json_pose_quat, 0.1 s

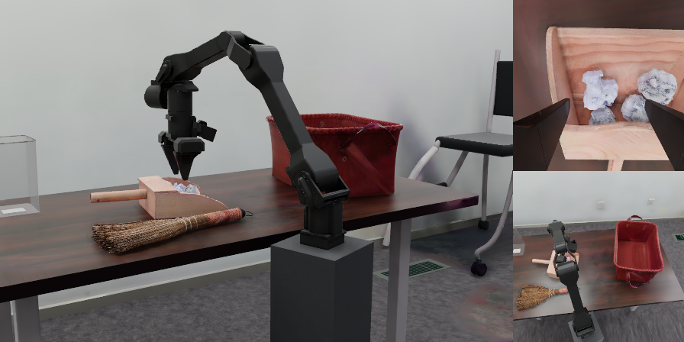R 422 -35 78, 1 2 -100, -88 47 0, 75. Camera -568 901 338, 62 -76 -19, -78 -63 0
{"arm": {"position": [0.422, -0.035, 0.078], "rotation": [0.008, -0.516, 0.857, 0.007], "gripper": 0.075}}

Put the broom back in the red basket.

{"arm": {"position": [0.398, -0.031, 0.083], "rotation": [0.028, -0.530, 0.847, 0.026]}}
